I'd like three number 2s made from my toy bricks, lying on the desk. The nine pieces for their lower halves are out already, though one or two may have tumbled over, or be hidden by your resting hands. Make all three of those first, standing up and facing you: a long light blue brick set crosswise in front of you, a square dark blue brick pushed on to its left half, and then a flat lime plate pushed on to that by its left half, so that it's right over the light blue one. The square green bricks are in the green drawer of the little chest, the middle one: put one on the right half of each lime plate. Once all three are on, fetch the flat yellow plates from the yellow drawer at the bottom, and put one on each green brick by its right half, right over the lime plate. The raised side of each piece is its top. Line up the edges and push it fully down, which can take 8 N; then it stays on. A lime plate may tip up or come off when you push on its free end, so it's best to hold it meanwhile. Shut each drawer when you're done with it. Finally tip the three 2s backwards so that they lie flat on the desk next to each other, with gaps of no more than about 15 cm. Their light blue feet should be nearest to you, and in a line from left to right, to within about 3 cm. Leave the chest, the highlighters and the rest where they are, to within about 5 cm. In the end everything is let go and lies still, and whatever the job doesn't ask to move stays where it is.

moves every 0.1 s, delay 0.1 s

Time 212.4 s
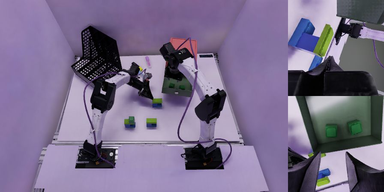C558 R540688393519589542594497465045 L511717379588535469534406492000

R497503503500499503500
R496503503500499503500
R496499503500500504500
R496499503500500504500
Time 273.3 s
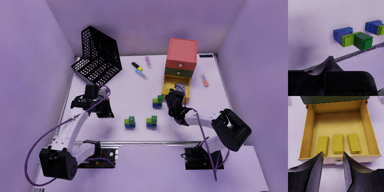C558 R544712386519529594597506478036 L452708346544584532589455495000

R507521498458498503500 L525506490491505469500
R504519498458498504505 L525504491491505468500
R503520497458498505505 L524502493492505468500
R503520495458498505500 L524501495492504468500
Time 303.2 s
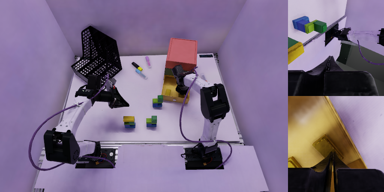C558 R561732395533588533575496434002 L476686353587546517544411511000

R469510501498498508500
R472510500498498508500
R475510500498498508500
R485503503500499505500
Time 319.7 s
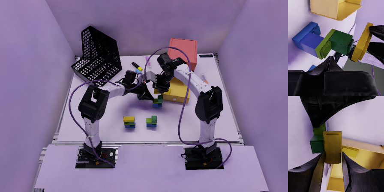C558 R520706385456590501497497600030 L511718378589546502546411503000

R491502495498498503490
R491502494498498503490
R492502494498498503490
R492502493498498502490
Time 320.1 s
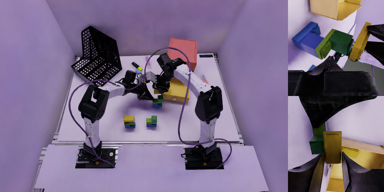C558 R520707386456590501497497600030 L511718378589546502546411503000

R493502494498498502490
R495501495
R497501498
hold
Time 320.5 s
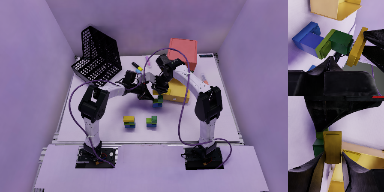C558 R518707384454589499495499600030 L511718378589546502546411503000

hold
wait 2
R502501496
R503501492500499500490
R503500488
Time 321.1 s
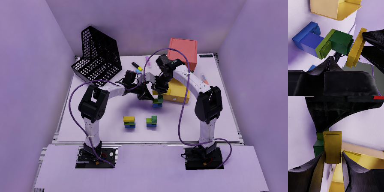C558 R518708384454589498495500600030 L511718378589546502546411503000

R502494487502498501490
R502493487
R502493486
R502494486
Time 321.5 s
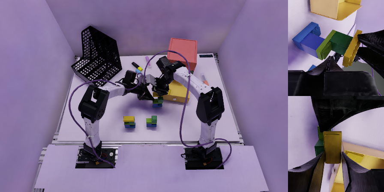C558 R518709382454589499494499600030 L511718378589546502546411503000

R503494485501498500490
R503496487
R502497490499499499490
R502499494
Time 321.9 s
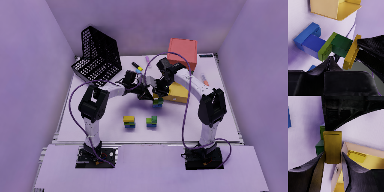C558 R518708379453589498493498600030 L511718378589546502546411503000

R502500495
R502500495
R502500495
R502500495
R502500495
R502500496
R502500496
R502500496
R502500497
R502500498
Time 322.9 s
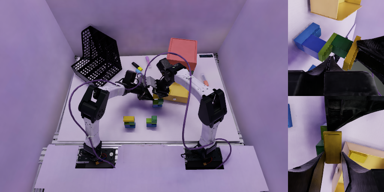C558 R518708378454589498493498600030 L511718378589546502546411503000

R502500499
R502500499
hold
hold
hold
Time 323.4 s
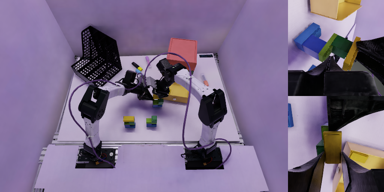C558 R518708378454589497493499600030 L511718378589546502546411503000

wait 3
R501497501
R501494501
R501491501
R500489502
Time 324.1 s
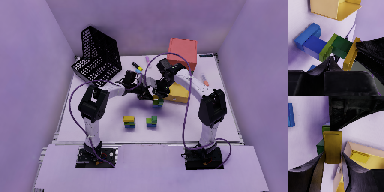C558 R519708377454589496493500600030 L511718378589546502546411503000

R499490504
R497491507504500501490
R494492510505500503490
R493493511506500503490
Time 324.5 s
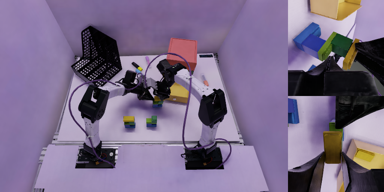C558 R520709375456590493493504600030 L511718378589546502546411503000

R493493511506500503490
R493493511506500503490
R493493511506500503490
R493493510506500503490
R494493509505500503490
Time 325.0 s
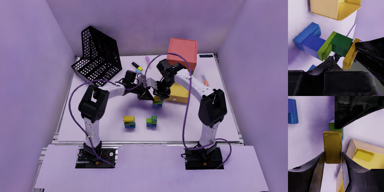C558 R520709375456590494493503600030 L511718378589546502546411503000

R495494507504500503490
R497494505503500502490
R498495503
R499495502
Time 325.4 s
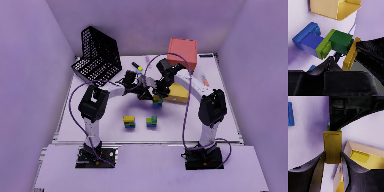C558 R519708377455589497492499600030 L511718378589546502546411503000

R499495501
R500495500
R500496500
R500496500
R500497500
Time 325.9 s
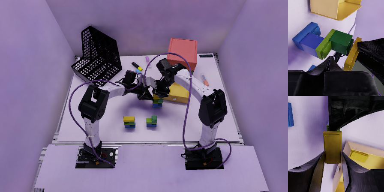C558 R519708377454589498492498600030 L511718378589546502546411503000

hold
hold
hold
hold
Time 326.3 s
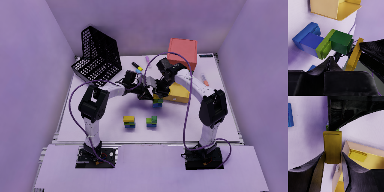C558 R518707378454589499492497600030 L511718378589546502546411503000

hold
R500504500
R500506500498500499490
R500508500
R500510500497500498490
R500512499496500498490 L501502499
R500514500496500498490 L501504498
R500515499495500498490 L501506498
R501515499495500498490 L501507498
R500515499495500498490 L500509499
R500515499496500498490 L500511499
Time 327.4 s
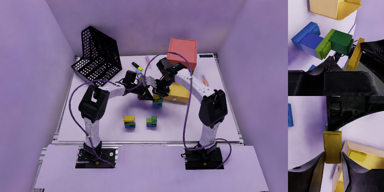C558 R518707378454589499492497600030 L512718378589546501546411503000

R500520496494499497490 L496523497497498504500
R500525494492499496490 L492534495495497508500
R499531491490498496490 L488542493493496512500
R498533487489498496490 L485546491492495514500
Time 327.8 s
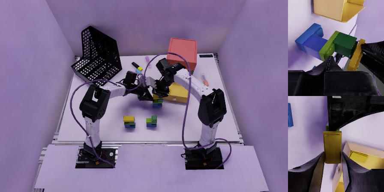C558 R518709378455589497492500600030 L512720379588547501547412503000

R500528488491498496490 L485545490492496514500
R503528488491499495490 L485545490493496513500
R510529488491500492490 L485544490493496513500
R516530488490501489490 L486544490493496513500
R510517493494501494490 L488538491494496511500
R504507498498500498490 L489534493494497510500
R500501501500500500490 L490531493495497509500
L493523494496498506500
R500502499 L495517495497499504500
R501502500 L497511496498499502500
R501502500 L498508497499500501500
R501502500 L498507497
R500502499 L498504497
R500502499 L499501497500500500500
R500502499 L499498498
R501502500 L499496498
R501502500 L499493498
R501502500 L499491498
R500502499 L499492498
R500502499 L499492498
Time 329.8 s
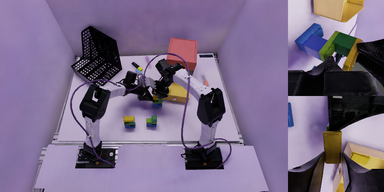C558 R518710378455589496492501600030 L512720378588547501547412504000

L500492498
L500492498
R501502499 L500492498
L500492498
L500492499
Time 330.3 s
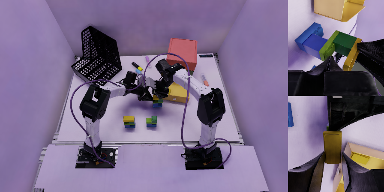C558 R518710378455589496492501600030 L512720378588547500547412504000

L500492500
L500493501
L500494502502500498500
L500497502
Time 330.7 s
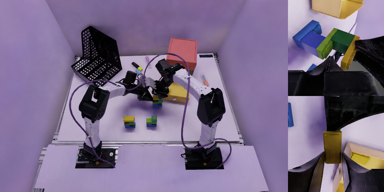C558 R518710378455589496492501600030 L512718377588547500547412504000

L500500502
L500501502
hold
hold
hold
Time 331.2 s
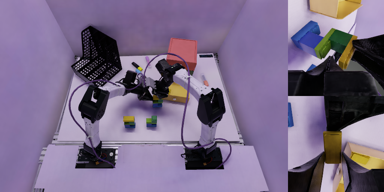C558 R518710378455589496492501600030 L512718378588547501547412503000

hold
L500502499
L500502498
L500503498
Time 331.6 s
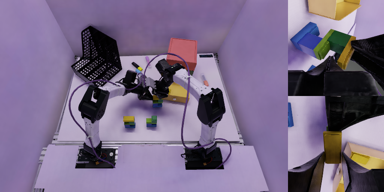C558 R518710378455589496492501600030 L512717378589546501546411502000

L500503498
L500503498
L500503498
L500503499
L499503499
L499503499
L499503499
R500501500500500500514 L496501500
R500501500500500500514 L493500501500500500500
R500501500500500500512 L489500500
